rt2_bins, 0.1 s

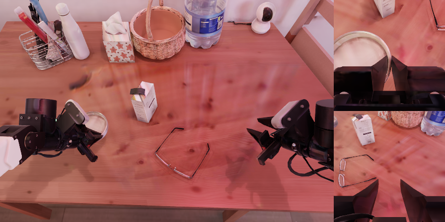R 274 -203 181, 62 49 -61, 64 -76 4, 38. L 302 207 96, 40 -48 -78, -76 -65 2, 6. Camera -2 5 713, 53 1 -85, -2 -100 -3

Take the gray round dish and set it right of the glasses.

0 128 129 129 128 129 131 145 126 125 131 128 128 126 255
